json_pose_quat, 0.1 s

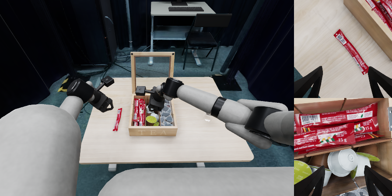R 558 34 91, 24 31 -92, 97 -17 19, 57. L 529 253 133, 36 -30 -88, -65 -76 0, 66. Base. Camera 64 62 653, 70 0 -72, -1 -100 0
{"right": {"position": [0.558, 0.034, 0.091], "rotation": [0.041, -0.740, -0.643, -0.195], "gripper": 0.057}, "left": {"position": [0.529, 0.253, 0.133], "rotation": [0.082, 0.910, -0.338, 0.226], "gripper": 0.066}, "base": [0.000, 0.000, 0.000]}

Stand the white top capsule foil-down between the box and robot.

{"right": {"position": [0.560, 0.041, 0.077], "rotation": [0.042, -0.740, -0.643, -0.194], "gripper": 0.059}, "left": {"gripper": 0.067}}
